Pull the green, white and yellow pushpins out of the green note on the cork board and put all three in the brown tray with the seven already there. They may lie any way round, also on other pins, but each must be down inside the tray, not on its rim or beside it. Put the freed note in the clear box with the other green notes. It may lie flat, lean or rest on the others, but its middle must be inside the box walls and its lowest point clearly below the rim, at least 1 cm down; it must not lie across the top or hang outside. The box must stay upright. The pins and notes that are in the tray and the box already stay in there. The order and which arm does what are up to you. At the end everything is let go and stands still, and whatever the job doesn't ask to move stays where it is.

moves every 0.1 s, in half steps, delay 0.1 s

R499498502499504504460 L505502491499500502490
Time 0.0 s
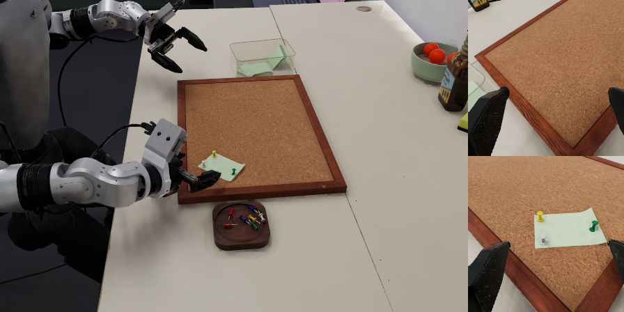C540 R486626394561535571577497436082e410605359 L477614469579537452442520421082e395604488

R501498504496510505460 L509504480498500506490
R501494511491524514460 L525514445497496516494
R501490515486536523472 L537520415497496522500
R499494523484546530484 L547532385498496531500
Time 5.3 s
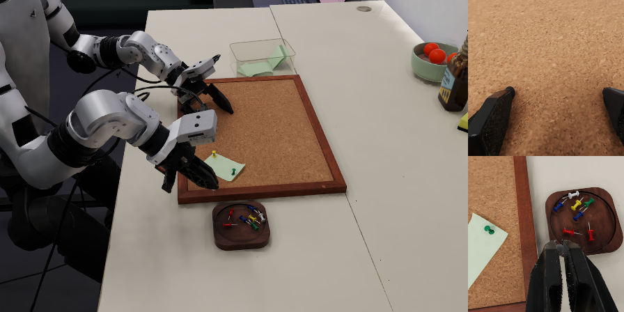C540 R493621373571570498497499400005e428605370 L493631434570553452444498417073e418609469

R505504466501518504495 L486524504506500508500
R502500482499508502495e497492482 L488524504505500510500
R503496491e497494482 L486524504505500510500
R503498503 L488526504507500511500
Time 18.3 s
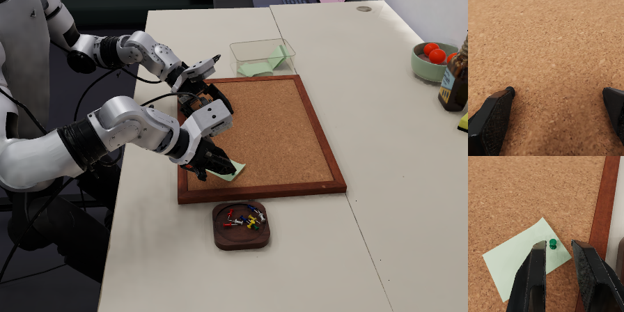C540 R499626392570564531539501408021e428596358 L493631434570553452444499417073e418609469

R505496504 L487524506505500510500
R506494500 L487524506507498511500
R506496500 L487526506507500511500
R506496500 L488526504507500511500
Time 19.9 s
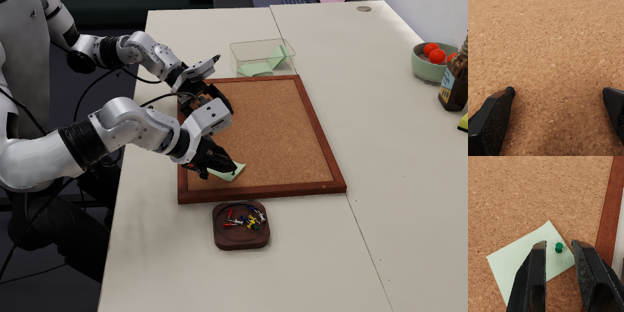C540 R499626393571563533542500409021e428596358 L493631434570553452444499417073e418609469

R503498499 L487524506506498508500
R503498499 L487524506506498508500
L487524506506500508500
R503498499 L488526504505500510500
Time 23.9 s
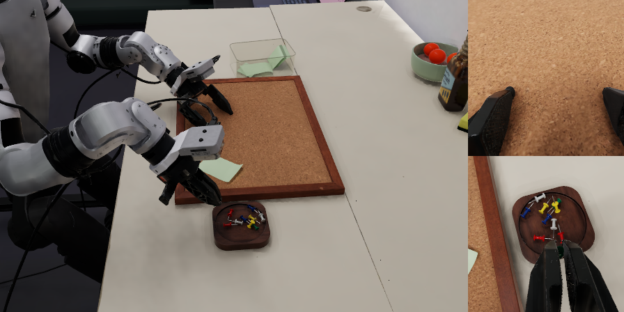C540 R494622365568572487482499402005e427600361 L493631434570553451443498418073e418609469

R498500506 L489526507507498511500
R498502506 L489526507507498511500
R498502506 L489524507508498509500
R498500506 L489524507506500508500
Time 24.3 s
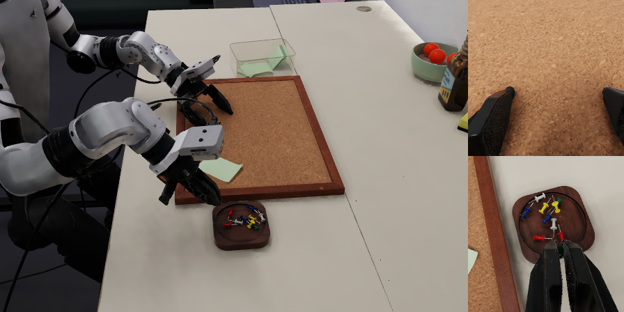C540 R494622365568572487482499402005e427600361 L493631434569553451443498418073e418609469

R499500504 L489524507506500508500
R499500504 L489524507506498508500
R499500504 L489526507508498509500
R499500504 L489526507507498511500
R499500504 L489526507507498511500
R499500504 L489526507507498511500
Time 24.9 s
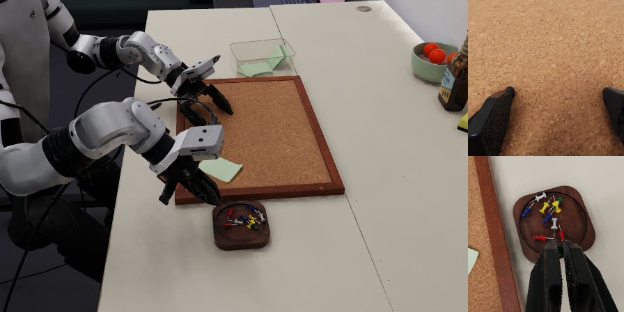C540 R494622365568572487482500402005e427600361 L493631434569553451443498418073e418609469

R499500504 L489526507508498509500
L489526507506498508500
L489524507506498508500
L489524507508498509500
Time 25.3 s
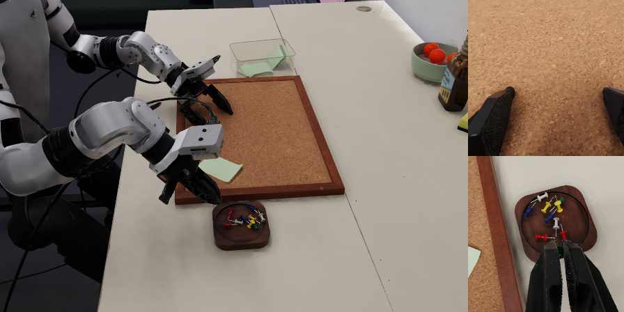C540 R494622365568572488483500402005e427600361 L493631434569553451443498418073e418609469

L489526507507498511500
L489526507507498511500
R511504491500500500508 L497510503508500509500
R522508484 L503494497506500508500
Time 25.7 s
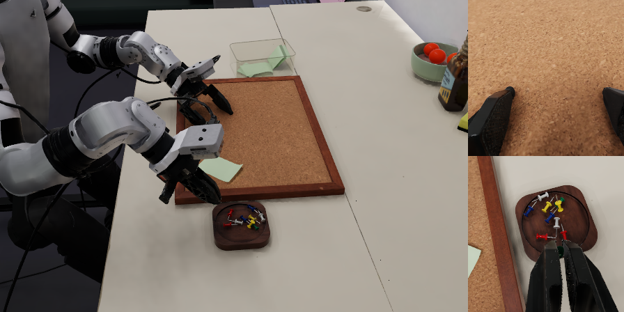C540 R494622365568572488483500401005e427599360 L493631434569553451443498418073e418609469

R537514472 L502480494506498508500
R540520467 L501468492
R535524471 L503458478
R527526477 L504454461
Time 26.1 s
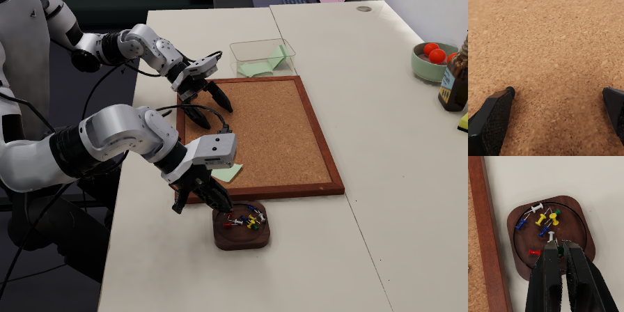C540 R498624363568573489484500401006e429597359 L493630434567559455445498416073e421608468

R515522486 L504470449
R508516488 L506482445501504496500
R504508493 L504492442
R504504495 L506496443505504497500
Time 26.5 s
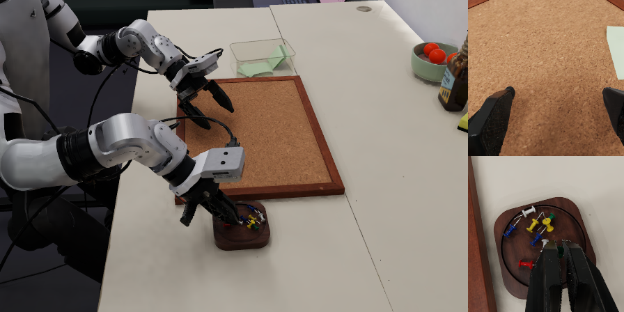C540 R501629361567573489483500401006e429596359 L494624426567558453444497417073e424607462

R504500495498502499516e502498501 L505494460e512492477
R504500495498500499516 L506494458
R503498497498500499511e502498501 L504494470e510494489
R506494496e502498501 L503494478e509494497
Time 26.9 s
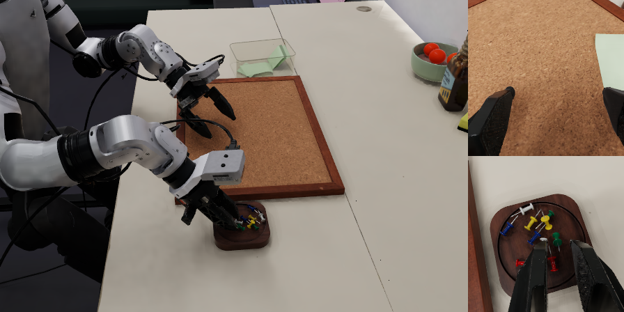C540 R501630360567574488484499401020e429596359 L494625419567559454445498417073e426606458

R504494495 L502492469
R504496495e502500501 L503492472e509492490
R503496497e500500500 L502492475e509492497
R504486495 L502492469
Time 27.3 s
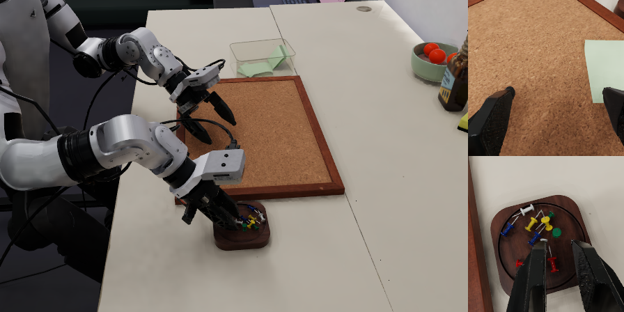C540 R501629360567573489484499401021e429596359 L495625416567559454444498417073e427605456

R503486497e503496499 L501492471e509492490
R503486497e502498501 L502492475e510492495
R504480499 L504490468501504496500
R505480497501502496519e504496499 L503490472e510490489
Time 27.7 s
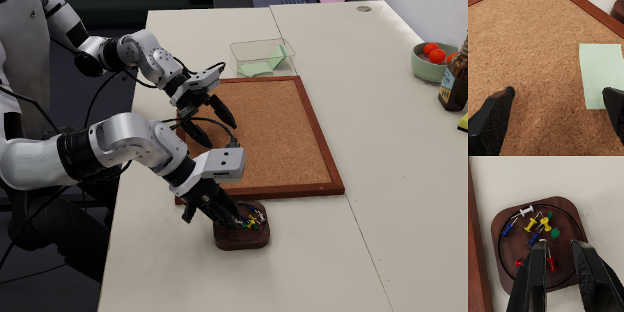C540 R501628360567573488484499401021e430596359 L495625413567559454445498417073e428604456

R504486501501502498519e502498501 L501492477e508492494
R492474497501504496511 L502492469
R492476497e494502498 L503492472e511490491
R486462497500504494500 L503492459
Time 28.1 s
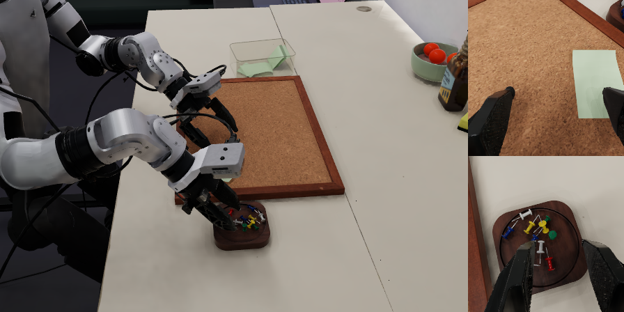C540 R500625360567573487483499402039e430595359 L495625409566559454444498417073e429603455

R491474497499504496500e494504498 L502492469501504496500e510490489
R466468495499508489500 L502492463501504496500
R472480497501506492500e475520498 L502492473502504494500e509490490
R455466496501510485500 L502492467
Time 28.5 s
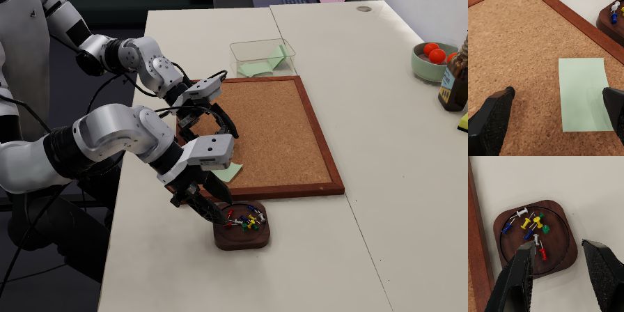C540 R497622359568571484480498402039e428596358 L496625405566559454444499417073e430602452

R473472493500508487500e475516500 L502492475e509488490
R460482495500510487500 L502492473
R454488491497512484500 L502494475
R460490493498512487500 L503494478
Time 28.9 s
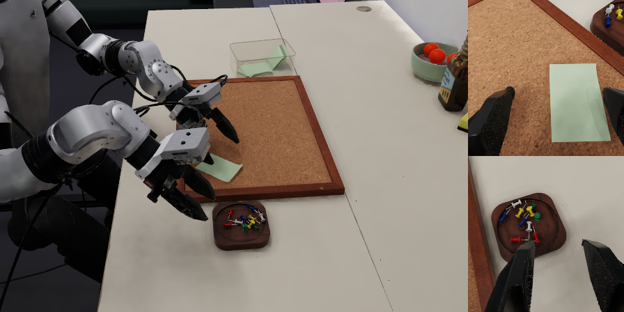C540 R489619358572566480474498403039e421601358 L496626402566559454443499418073e431601451

R478486495500508487500 L501492484
R495490496501504492500 L502490488
R496498499 L502488488
L500488487
